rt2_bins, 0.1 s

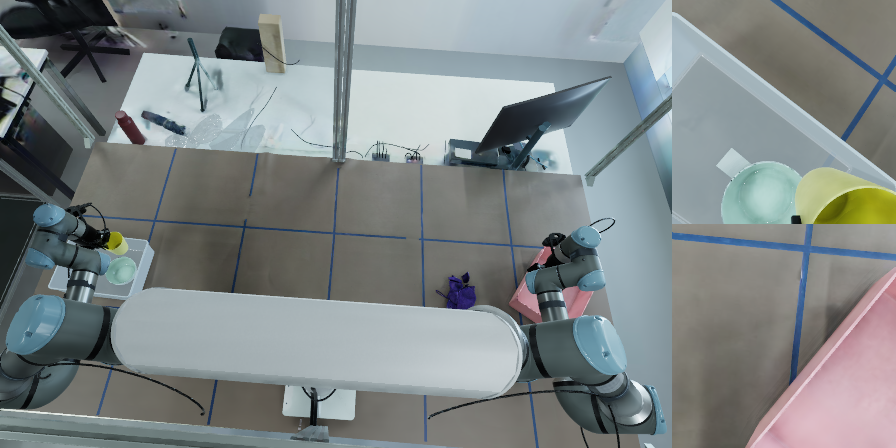R 354 -811 188, -12 4 -99, 7 -100 -5, 88. L 405 850 200, 6 -6 -100, 55 -83 8, 4. Camera -146 -22 1637, 43 0 -90, 4 -100 2

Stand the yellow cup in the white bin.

0 128 128 128 128 128 128 0 122 140 127 127 127 138 255
